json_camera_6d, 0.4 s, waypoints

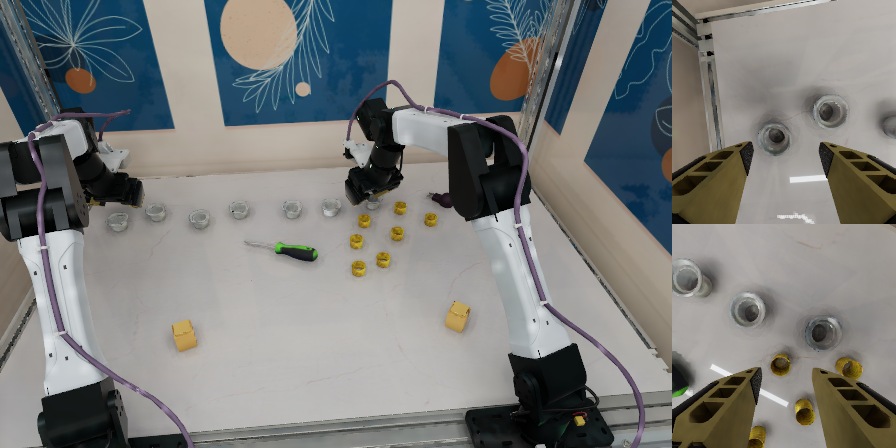R 68 -60 1022, -20 51 84, 85 -34 41, 49. L -481 -45 1004, -3 43 90, 100 4 1, 68. Camera 676, 0 -77 -64
{"right": {"position": [0.068, -0.060, 1.022], "rotation": [-0.497, -0.788, 0.365, 0.846, -0.344, 0.407], "gripper": 0.049}, "left": {"position": [-0.481, -0.045, 1.004], "rotation": [0.028, -0.901, 0.434, 0.999, 0.037, 0.013], "gripper": 0.068}}

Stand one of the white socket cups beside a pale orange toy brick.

{"right": {"position": [0.064, -0.048, 1.027], "rotation": [-0.519, -0.751, 0.408, 0.839, -0.357, 0.411], "gripper": 0.048}, "left": {"position": [-0.490, -0.036, 1.009], "rotation": [0.031, -0.884, 0.466, 0.999, 0.031, -0.007], "gripper": 0.068}}
